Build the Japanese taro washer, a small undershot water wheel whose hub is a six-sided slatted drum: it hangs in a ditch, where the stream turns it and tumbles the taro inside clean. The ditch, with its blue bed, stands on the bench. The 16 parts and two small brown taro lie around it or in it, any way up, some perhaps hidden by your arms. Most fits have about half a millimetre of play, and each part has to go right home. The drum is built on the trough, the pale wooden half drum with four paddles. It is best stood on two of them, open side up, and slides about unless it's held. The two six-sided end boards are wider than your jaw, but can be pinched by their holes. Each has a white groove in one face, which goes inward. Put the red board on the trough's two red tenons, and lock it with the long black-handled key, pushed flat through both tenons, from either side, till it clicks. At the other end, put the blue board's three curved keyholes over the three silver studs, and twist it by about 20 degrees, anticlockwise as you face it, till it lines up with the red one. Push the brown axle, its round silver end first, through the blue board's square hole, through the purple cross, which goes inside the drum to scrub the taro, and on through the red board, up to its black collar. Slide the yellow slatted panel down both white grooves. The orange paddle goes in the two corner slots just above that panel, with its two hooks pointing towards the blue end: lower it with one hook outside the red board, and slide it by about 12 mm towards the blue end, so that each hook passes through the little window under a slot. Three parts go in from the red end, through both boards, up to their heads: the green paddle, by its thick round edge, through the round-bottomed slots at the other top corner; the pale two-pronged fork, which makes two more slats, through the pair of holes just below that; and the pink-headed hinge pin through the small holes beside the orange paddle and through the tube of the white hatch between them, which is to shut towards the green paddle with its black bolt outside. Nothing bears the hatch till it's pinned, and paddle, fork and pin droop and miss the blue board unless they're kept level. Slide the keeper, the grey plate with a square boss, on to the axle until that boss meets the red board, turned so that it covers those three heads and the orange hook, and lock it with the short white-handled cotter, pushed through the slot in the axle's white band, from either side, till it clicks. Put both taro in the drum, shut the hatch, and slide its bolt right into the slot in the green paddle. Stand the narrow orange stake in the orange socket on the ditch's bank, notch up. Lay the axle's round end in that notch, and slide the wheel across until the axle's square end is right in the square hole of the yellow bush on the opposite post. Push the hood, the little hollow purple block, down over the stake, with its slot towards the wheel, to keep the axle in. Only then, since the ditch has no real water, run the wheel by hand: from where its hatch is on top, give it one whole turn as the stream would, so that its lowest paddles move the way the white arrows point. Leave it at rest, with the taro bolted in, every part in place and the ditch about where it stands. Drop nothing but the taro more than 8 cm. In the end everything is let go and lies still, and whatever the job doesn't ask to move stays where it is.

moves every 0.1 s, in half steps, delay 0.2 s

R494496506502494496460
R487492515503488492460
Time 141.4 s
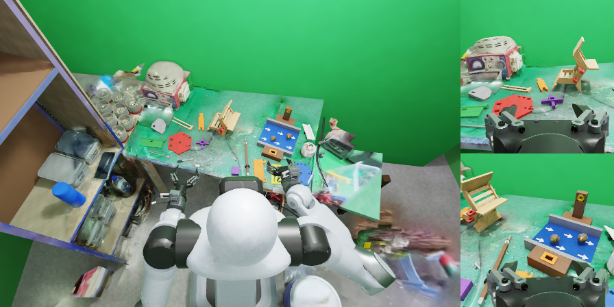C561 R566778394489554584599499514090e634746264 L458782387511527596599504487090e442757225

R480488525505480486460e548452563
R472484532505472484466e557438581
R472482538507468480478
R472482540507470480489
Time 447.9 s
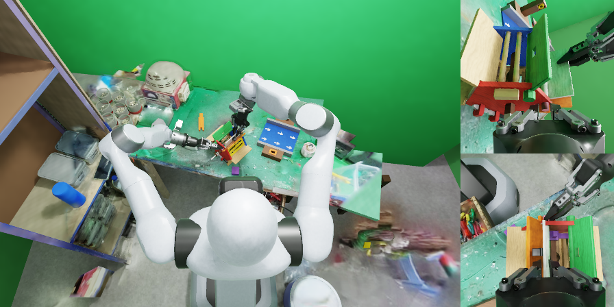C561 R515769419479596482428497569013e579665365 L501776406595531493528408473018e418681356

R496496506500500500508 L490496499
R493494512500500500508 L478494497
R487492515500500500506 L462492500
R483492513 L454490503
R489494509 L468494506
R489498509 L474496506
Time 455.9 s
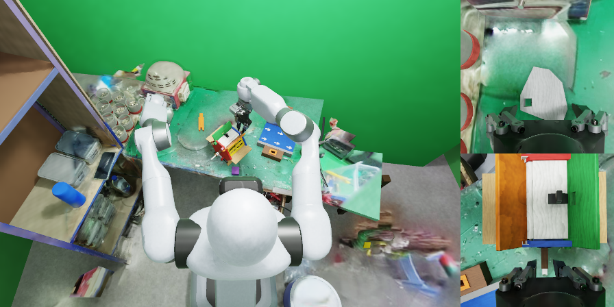C561 R523788437493599492428500569028e570682370 L406808460481595524597523488089e441690366

R498516500 L498510504
R500516500e508518501 L498510504
R500510500e508514501 L496504502e498506500
R496504498500502502473 L498500500500500502476e496500498
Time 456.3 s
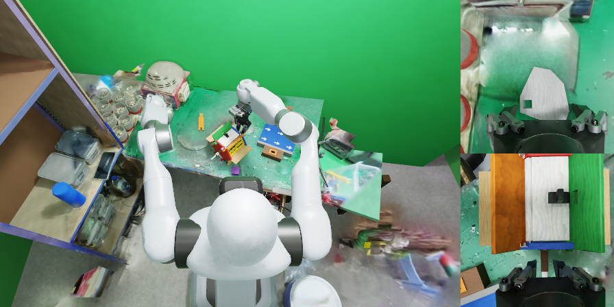C561 R523791437494600493427500569028e570684370 L405811460481595524597523488089e442693366

R500498502500502500473 L500498500500500502476e494496498
R500496502500500500483 L500500498500500500483
R498496502500500500490 L498500498500500500486
R498498502500500500489 L496500498500500500486
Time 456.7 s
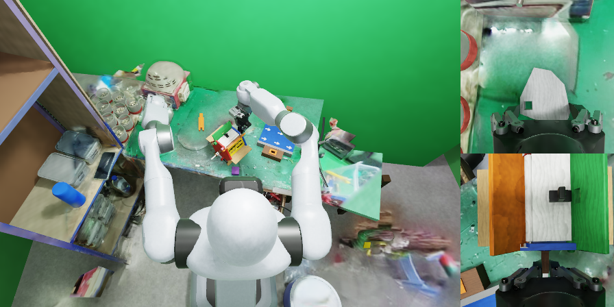C561 R523792437493599492428501570012e571686371 L406811461480595525596524488080e442694366

R498498500500500500489 L498500498500500500486
hold
hold
hold
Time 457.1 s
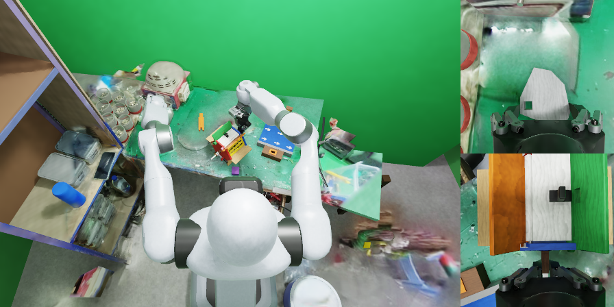C561 R523792437493599492428501569012e570686371 L405811460480595525596523488080e442693366

hold
L498482500
L498462500
L500452502
L500454502
L500476498
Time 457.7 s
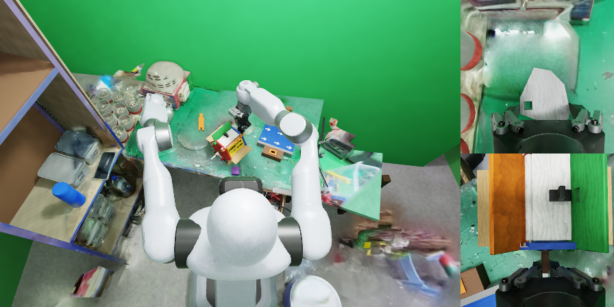C561 R523792437493599492428501569012e570686371 L405806460480595525596523488080e442690366

L500492500
hold
hold
hold
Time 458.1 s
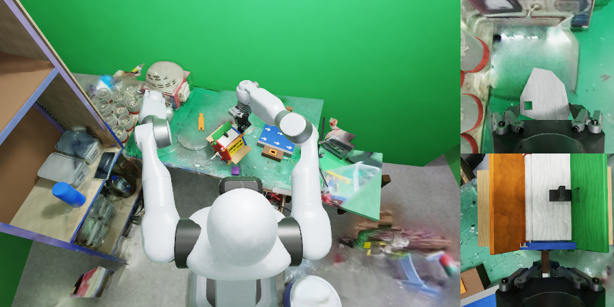C561 R523792437493599492428501569012e570686371 L405802460480595525596523488080e441683366

hold
L511498491502498494490
L521494483505494488490
L534490466509490477490
L547490453510488469490
L553490445510486465490e413432451
L557488444512486465490e398446444
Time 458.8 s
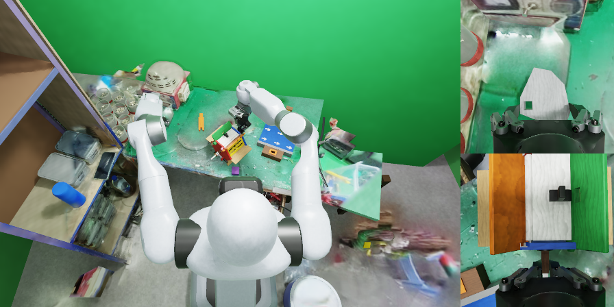C561 R523792437493599492428501569012e570686371 L411800455492595530599510495080e435675362

L567486450514486461490
L571486447512488463490
L563488446512488463490
L563488446512488463490e401502428
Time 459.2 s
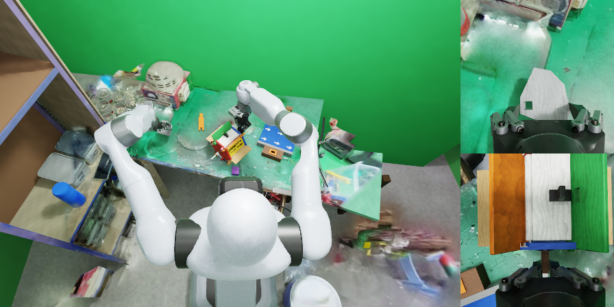C561 R523792437493599492428501569012e570686371 L421798445511591539599486505080e418666351

L561486446512488465490e395518420
L565482450514486463490
L567482452514488463490
L563484448514488463490
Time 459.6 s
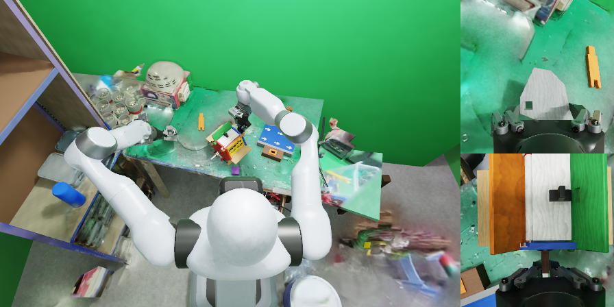C561 R523792437493599492428501569012e570686371 L430796436527583548593464511080e403666339

L559486448512486465490e429550422
L561486446512488465490e431560418
L561484448514488463490
L563484448512488463490
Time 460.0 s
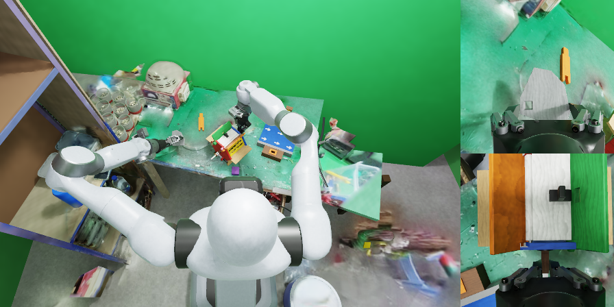C561 R523792437493599492428501569012e570686371 L442793427541569560580441514080e390672326

L559486446512486465490
L559486446512488465490e473556452
L559490444512488463490e477558457
L555486448512486463490
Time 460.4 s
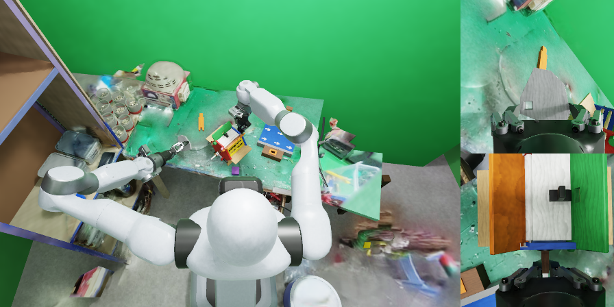C561 R523792437493599492428501569012e570686371 L453789417550551570561422513080e382682315

L557488446510488465490
L557490446512488465490
L557492446512488465490e502562502
L559494444510490467490e504570498
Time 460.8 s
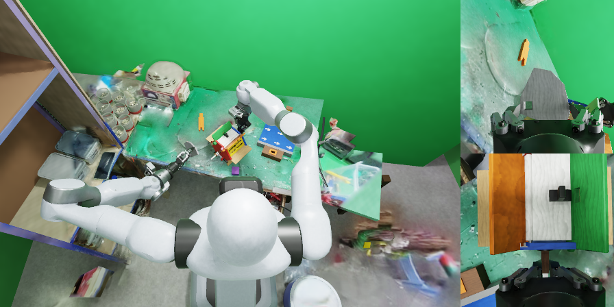C561 R523792437493599492428501569012e570686371 L464785406552527581534406508079e380693311

L532496468505492480490
L530498472503494484490
L530488474509492479490
L538496466507494480490e508558494
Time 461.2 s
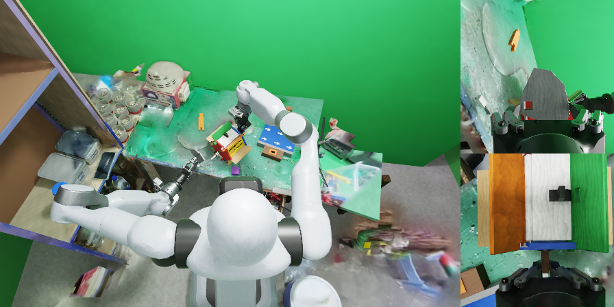C561 R523792437493599492428501569012e570686371 L472783399550512586518402504079e381704311

L523500481503496488490e498544476
L513496489503496490490
L513494489503496490490
L517498489503496490490
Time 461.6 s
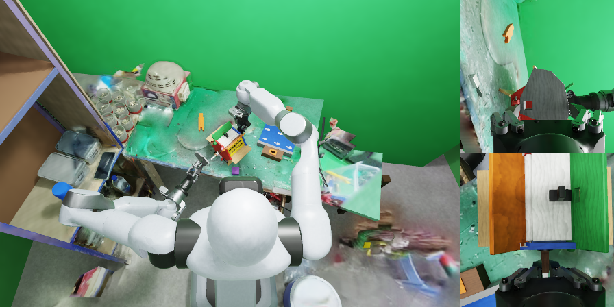C561 R523792437493599492428501569012e570686371 L477783394549505587508400501079e382711311

L512498493502498494490e501530478
L510502501e498526472
L503502510
L509502511
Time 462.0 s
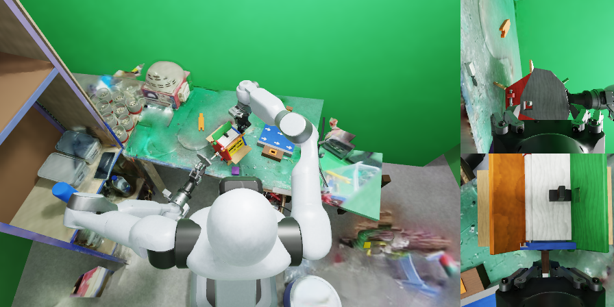C561 R523792437493599492428501569012e570686371 L480782392547501588502400500079e383716310

L513504511502498498490
L509504509e503526482
L506502506e498520476
L494502504
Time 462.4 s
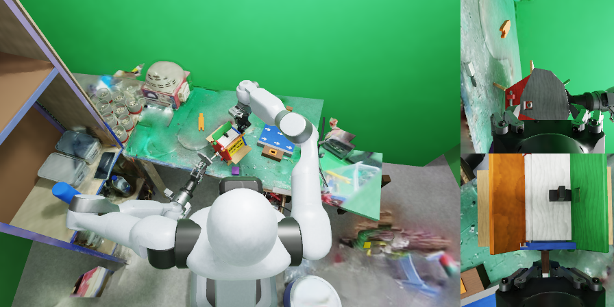C561 R523792437493599492428501569012e570686371 L482783394547500588501400499079e383719309

L496500502
hold
hold
hold
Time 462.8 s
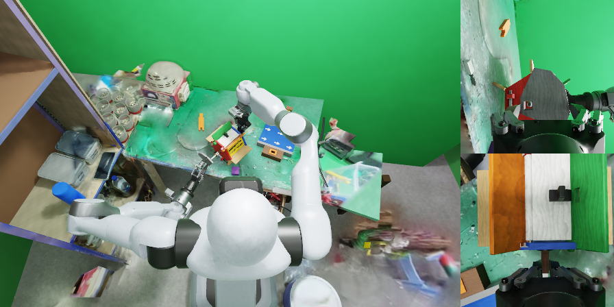C561 R523792437493599492428501569012e570686371 L482783394546499589501400499079e383721306

hold
L500502502498502500490
L502502504
L502498506498504500490
L504498504498506500490e495502480
L504498508e497510478
L505502514
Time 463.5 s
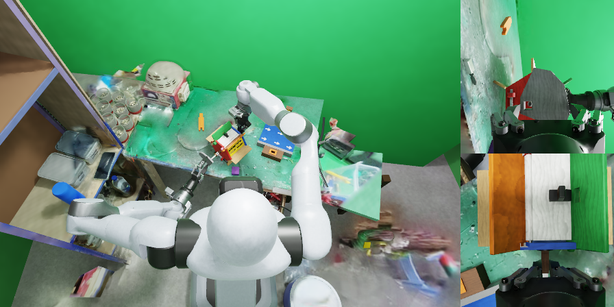C561 R523792437493599492428501569012e570686371 L483783395549501587501400500079e383721306

L513500515
L517500513
L515498513
L513500513e505520490
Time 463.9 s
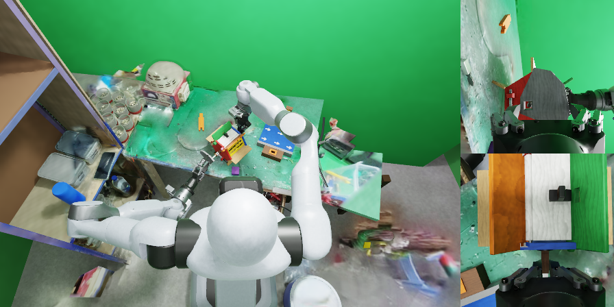C561 R523792437493599492428501569012e570686371 L484783397549501587501400500079e383723304

L513498513e505522484
L511500511
L511500509
L506500504
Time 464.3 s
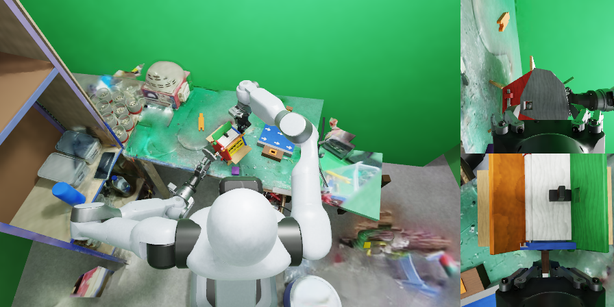C561 R523792437493599492428501569012e570686371 L486783399549501587501400500079e384725303

L504500502
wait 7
L504500504
L508500507502500498490
L509498509
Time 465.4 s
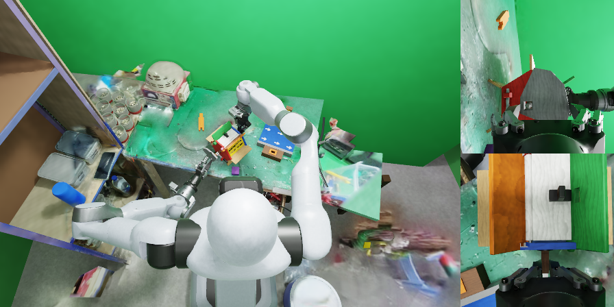C561 R523792437493599492428501569012e570686371 L487783400549501587501400500079e385727304

L506500508
L506500508e503514486
L506500508e503516484
L504500506
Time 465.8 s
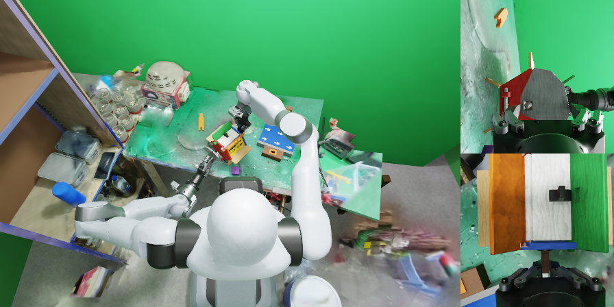C561 R523792437493599492428501569012e570686371 L489783402550500587501400499079e386729304

L506500506
L504500504
hold
hold
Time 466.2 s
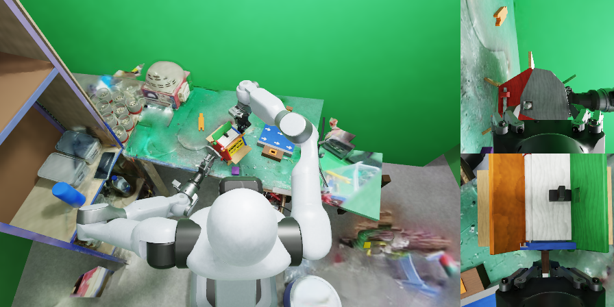C561 R523792437493599492428501569012e570686371 L490783403549500587500400500079e387731304

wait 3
L504500506
L511500511
L513498513
L511498513
L507500510e505516490
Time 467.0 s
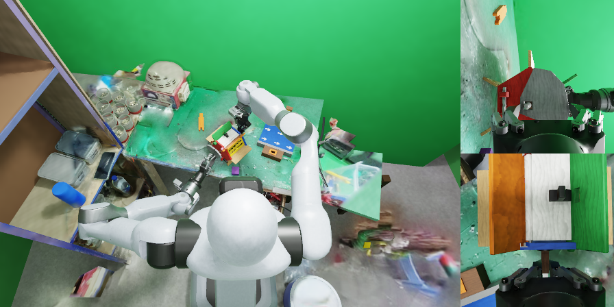C561 R523792437493599492428501569012e570686371 L492783405549500587500400500079e387732304

L506500508e505518488
L506500508
L506500508
L506500508
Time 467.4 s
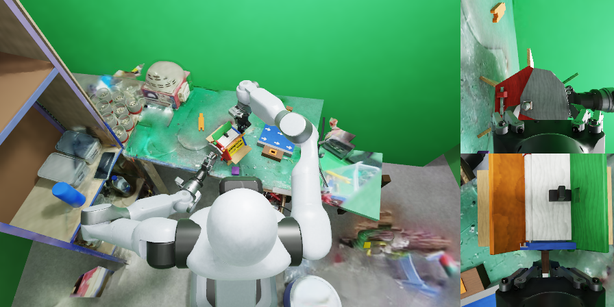C561 R523792437493599492428501570012e570686371 L494783407549500587500400499079e389734304

L509500509
L506498506
Le501506490
Le499506490
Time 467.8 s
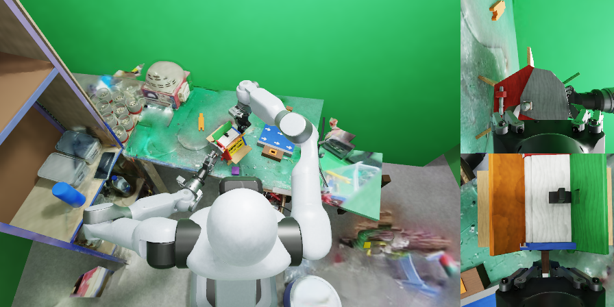C561 R523792437493599492428501570012e570686371 L495783408549500587500400500079e389736305

hold
hold
hold
L500498500498500500514
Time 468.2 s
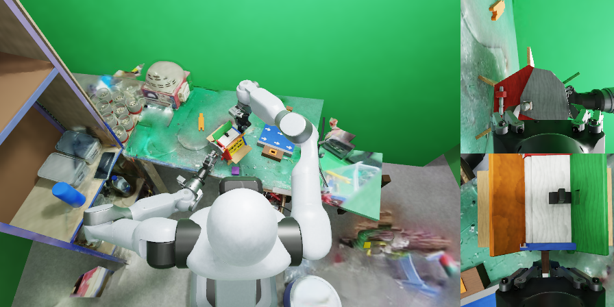C561 R523792437493599492428501570012e570686371 L495783409549500587501400500079e390736304

L500500500498500500508
L500498500500500500506
hold
hold
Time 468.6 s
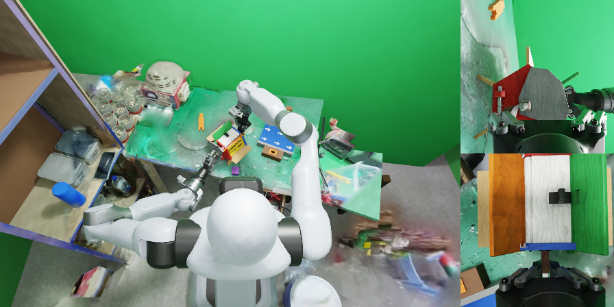C561 R523792437493599492428501570012e570686371 L495782409549500587500400500086e390736304

hold
L491504485
L482504471
L473504450
L470500438
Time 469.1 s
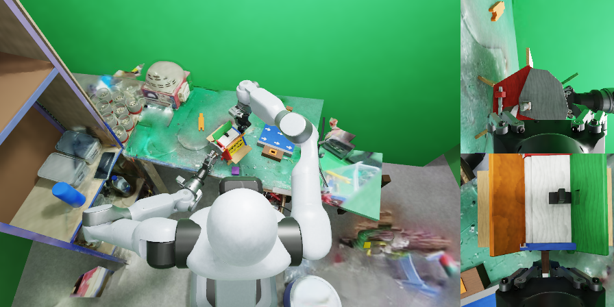C561 R523792437493599492428501570012e570686371 L493783406549500587501400500086e388735302

L479502449
L482502461500504502460e486486467
L478502463502504504460e486482467
L471508478505508510460
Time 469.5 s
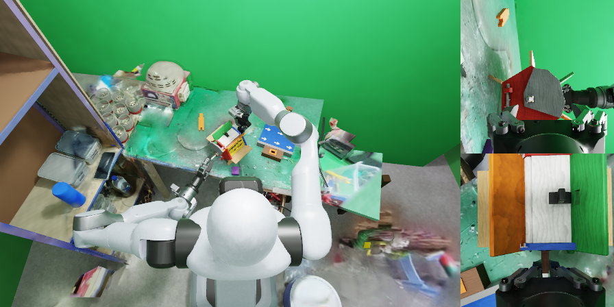C561 R523792437493599492428501570012e570686371 L488783396550500586501400499076e384730297

L480508493507514514467
L468512508511518521478
L463516510514520525489
L457518513516520527500
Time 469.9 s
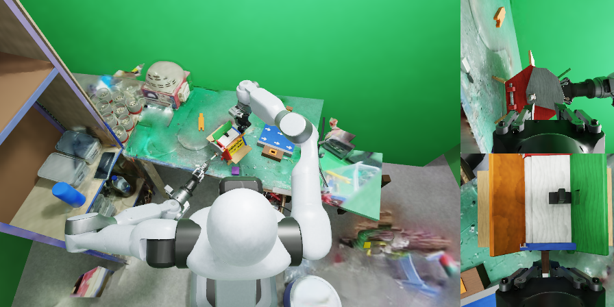C561 R523792437493599492428501570012e570686371 L484784393557500582508400495030e382725293

L461516511516522527500
L463518510516522525500
L465516512516522525500
L469518510516522525500
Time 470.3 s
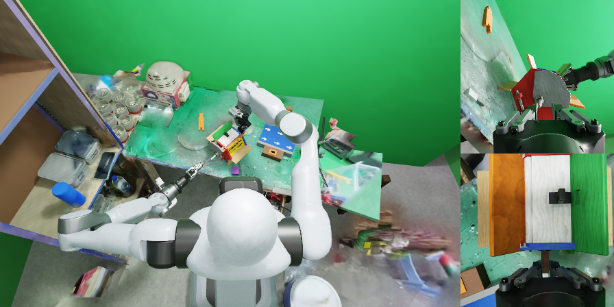C561 R523792437493599492428501570012e570686371 L477787395571504570526406479024e380719294

L471514512518522525500
L477516509517522523500
L479514511519522523500
L485516509519524523500
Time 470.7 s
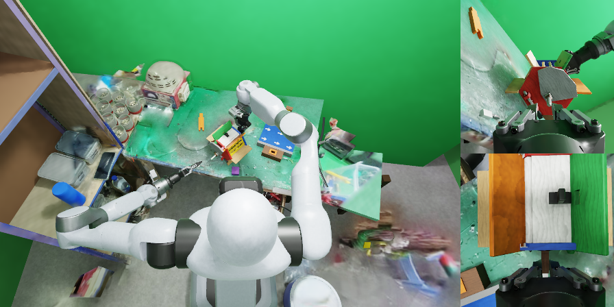C561 R523792437493599492428501570012e570686371 L472790395581509558536415463024e380718296

L487514509519524521500
L487514511519522521500
L487514511519522521500
L487514509519524521500e509514515
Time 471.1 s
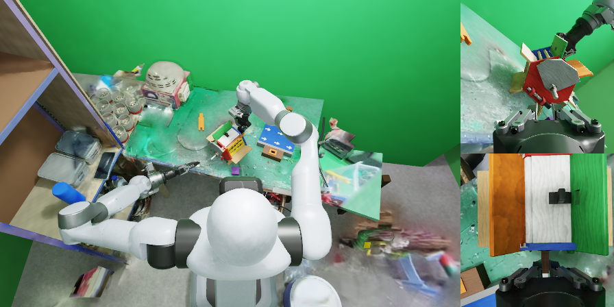C561 R523792437493599492428501570012e570686371 L470793396588516544541428444024e381719300

L487514509519524521500e509514515
L487510513519522521500
L487512511519522521500
L489510511519522521500
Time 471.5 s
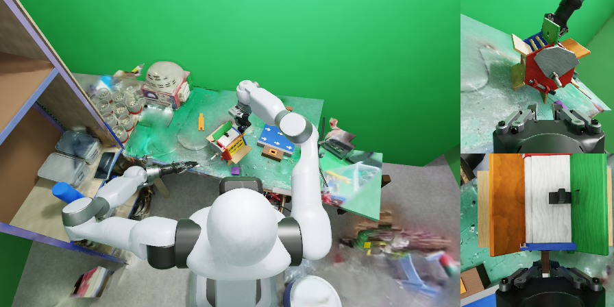C561 R523792437493599492428501570012e570686371 L468796396592523532539441430024e382720303

L489514509519522521500
L489510509519524521500
L489512509519524521500
L489510511519522521500
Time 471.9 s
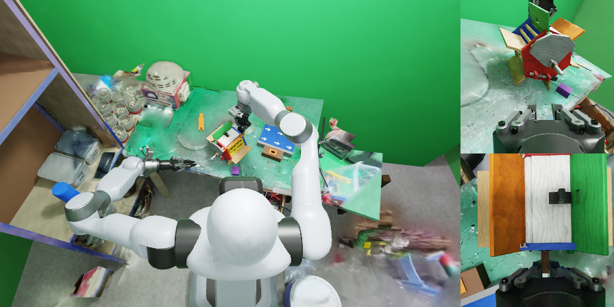C561 R523792437493599492428501570012e570686371 L465799397592534520534458416024e383720308

L491512509519524521500
L491512509519524521500
L491512509519524521500
L490510507517524519500
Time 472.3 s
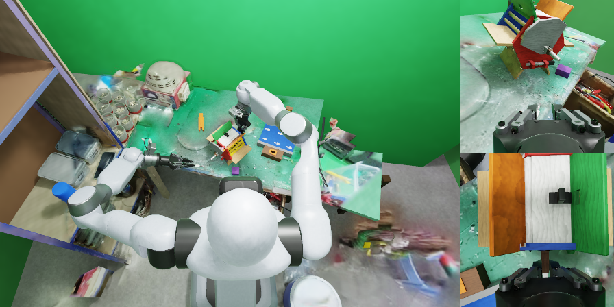C561 R523792437493599492428501570012e570686371 L462802398587548509522477405024e385719313

L492508506517522519500
L496506506513514513500
L498506504511514511500
L496510502513518515500
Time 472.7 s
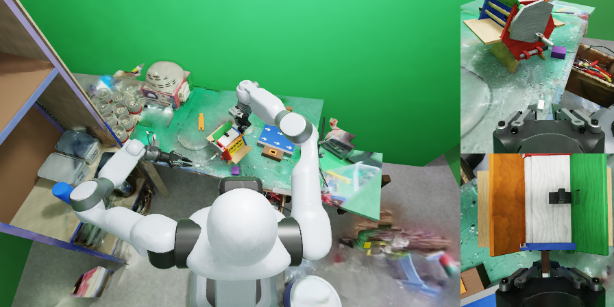C561 R523792437493599492428501570012e570686371 L460804399581559502510490401024e386718317

L498504504511514511500
L500502504508510507500
L502506502508510507500e504506504
L504502502506506504500e504508502
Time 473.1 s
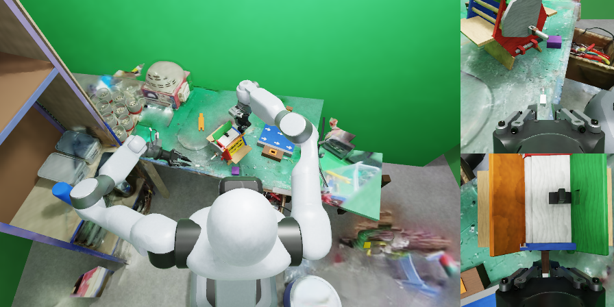C561 R523792437493599492428501570012e570686371 L458805400576565500502497400024e387717319

L508498501
L504500500
hold
hold
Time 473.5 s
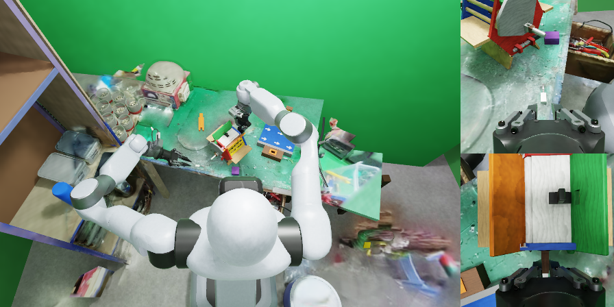C561 R523792437493599492428501570012e570686371 L459806400575567499498501400024e387718319

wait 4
L512512499498502500500
L522520501
L518518499
L508516501
L508516501
L510516499
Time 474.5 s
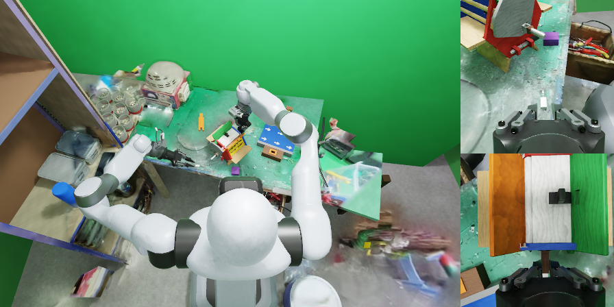C561 R523792437493599492428501570012e570686371 L463808400575566498497500400024e389719321

L508514499
L508512501
L508512501
L508514499
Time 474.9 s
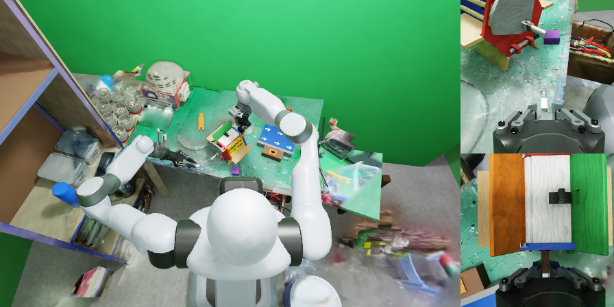C561 R523792437493599492428501570012e570686371 L465811400575566498497500400024e390721322

L504510500
L500506500498500500476
L498504500500500500476
L498502500500500500487
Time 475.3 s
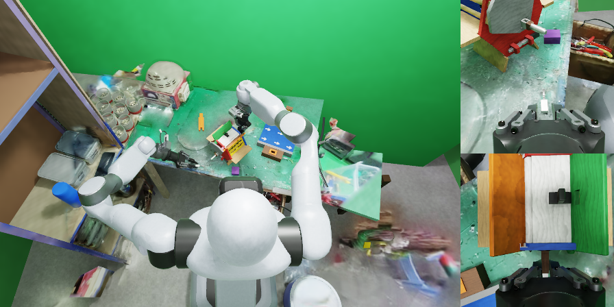C561 R523792437493599492428501570012e570686371 L467812400575566498497500400019e390721322

L496502500500500500489
L496502500500500500489
L498502500500500500489
hold
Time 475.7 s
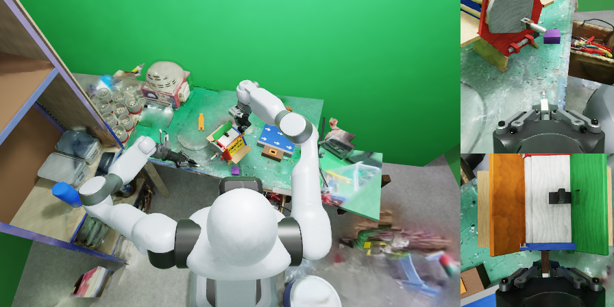C561 R523792437493599492428501570012e570686371 L466812400575566497497500400011e390721322

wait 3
L498482500
L498464500
L500452502
L504450504
L506466502
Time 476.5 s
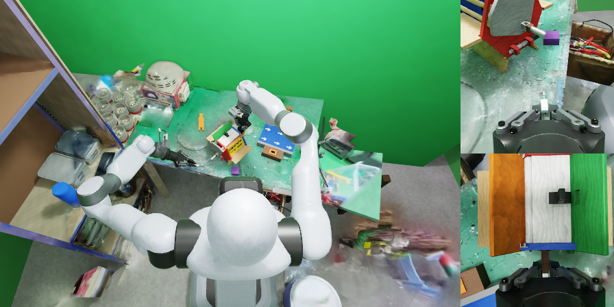C561 R523792437493599492428501570012e570686371 L466808400574567497497499400011e389720322

L504482502
L504492500
L502494502
L502494502
